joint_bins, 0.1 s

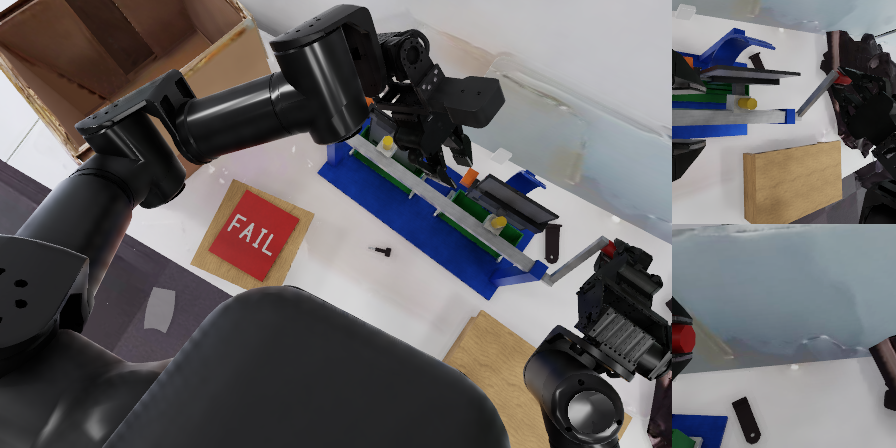R joints 10 -44 21 -130 -115 -49 -56, 448 -326 291, 73 -12 -67, -66 11 -74, 20. L joints -41 26 -48 -107 3 48 -73, 425 -38 350, -12 -70 -71, -99 17 0, 35. Camera 159 20 966, 17 9 -98, 47 -88 0

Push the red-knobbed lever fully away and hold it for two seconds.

128 128 128 129 127 129 129 24 128 128 128 128 128 128 128 84
